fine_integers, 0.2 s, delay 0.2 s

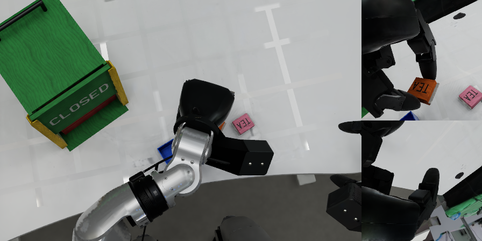R 202 -234 181, 46 49 -74, 88 -32 34, 70, tips -12 46 131, -11 127 129, -47 46 61. L 307 -52 107, -6 1 -100, -75 66 5, 29, tips 2 -66 128, 1 -102 134, -43 -44 60. Camera 124 45 951, 23 -5 -97, -20 -98 0
20206,-23372,18131,-22171,-17706,-10914,6978,-1213,4580,13110,-1107,12700,12934,-4655,4559,6051,30654,-5154,10680,12659,-28192,-545,2875,151,-6569,12774,139,-10170,13400,-4306,-4356,5966

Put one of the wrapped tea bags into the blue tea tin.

20206,-23355,18129,-22155,-17683,-10934,7490,-1202,4647,13115,-1089,12621,12940,-4654,4560,6038,30493,645,11464,6577,-28843,525,8,150,-6566,12774,136,-10183,13404,-4306,-4356,5965
